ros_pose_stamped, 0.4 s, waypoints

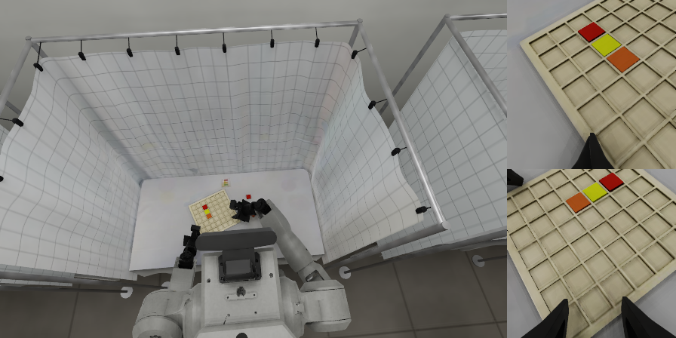R 433 47 42, 11 72 -69, 98 -21 -6, 43. L 358 239 19, 78 -13 -62, -24 -96 -11, 0. Camera 37 -30 1355, 44 -3 -90, -7 -100 0
right_pose: {position: {x: 0.4333, y: 0.0465, z: 0.0425}, orientation: {x: -0.721, y: -0.570, z: -0.288, w: 0.268}}
right_gripper: {position: 0.0427}
left_pose: {position: {x: 0.3577, y: 0.2389, z: 0.0186}, orientation: {x: 0.889, y: -0.135, z: 0.437, w: 0.005}}
left_gripper: {position: 0.0000}

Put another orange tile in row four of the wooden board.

right_pose: {position: {x: 0.4303, y: -0.0437, z: 0.0384}, orientation: {x: -0.806, y: -0.407, z: -0.358, w: 0.238}}
right_gripper: {position: 0.0440}
left_pose: {position: {x: 0.3575, y: 0.2388, z: 0.0186}, orientation: {x: 0.889, y: -0.135, z: 0.438, w: 0.005}}
